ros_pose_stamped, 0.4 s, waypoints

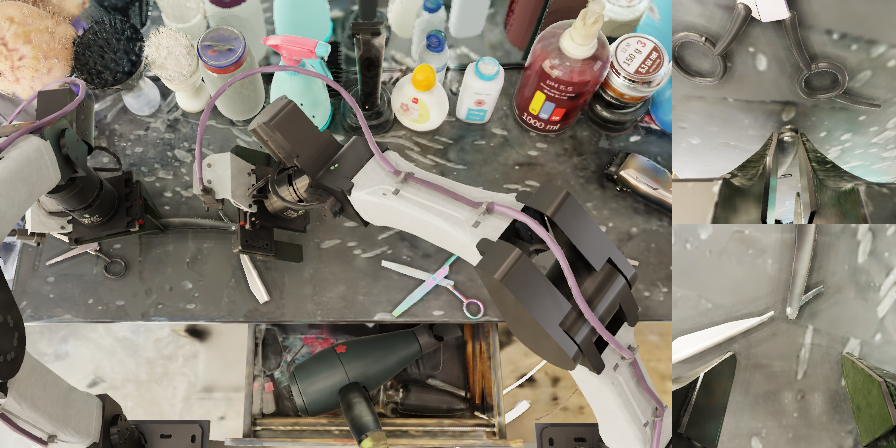R 297 146 32, -4 71 -70, 100 8 2, 86. L 300 300 20, -2 -7 -100, 98 18 -3, 15. Camera 6 4 848, 33 4 -94, 1 -100 -4
right_pose: {position: {x: 0.2969, y: 0.1459, z: 0.0319}, orientation: {x: -0.622, y: -0.682, z: -0.269, w: 0.277}}
right_gripper: {position: 0.0864}
left_pose: {position: {x: 0.2998, y: 0.2999, z: 0.0198}, orientation: {x: 0.639, y: 0.768, z: -0.032, w: 0.015}}
left_gripper: {position: 0.0155}

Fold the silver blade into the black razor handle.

right_pose: {position: {x: 0.2954, y: 0.1423, z: 0.0137}, orientation: {x: -0.628, y: -0.682, z: -0.254, w: 0.276}}
right_gripper: {position: 0.0870}
left_pose: {position: {x: 0.3005, y: 0.3000, z: 0.0198}, orientation: {x: 0.639, y: 0.768, z: -0.031, w: 0.015}}
left_gripper: {position: 0.0000}
